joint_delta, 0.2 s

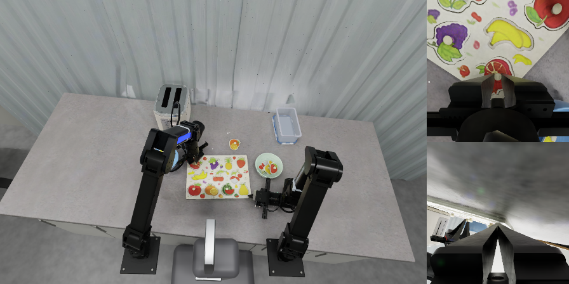R joints -14 127 25 22 -57 -101, 234 -165 18, 28 79 -54, -95 14 -29, 0. L joints -20 139 97 -50 5 -61, 390 94 23, -11 -6 -99, -65 76 3, 11. Camera -104 19 1037, 52 -1 -86, 2 -100 2

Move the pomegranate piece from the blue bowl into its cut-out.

R500501501496548498500 L500499499501496495519
